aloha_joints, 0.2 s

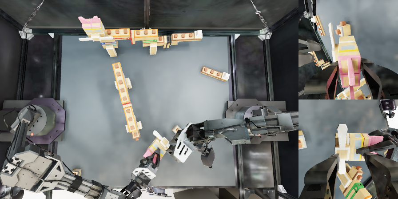R joints 8 -7 37 24 37 -150, -101 -96 129, -33 40 -86, -69 52 51, 41. L joints -36 37 -3 69 70 -23, -128 -43 85, 64 -59 -50, -32 38 -87, 31. Camera 0 0 850, 11 -2 -99, 0 -100 2
[-0.631, 0.652, -0.049, 1.206, 1.218, -0.405, 0.58, 0.132, -0.131, 0.641, 0.426, 0.651, -2.619, 0.75]

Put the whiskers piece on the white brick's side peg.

[-0.631, 0.652, -0.049, 1.206, 1.218, -0.405, 0.00, 0.179, -0.163, 0.644, 0.419, 0.647, -2.613, 0.76]
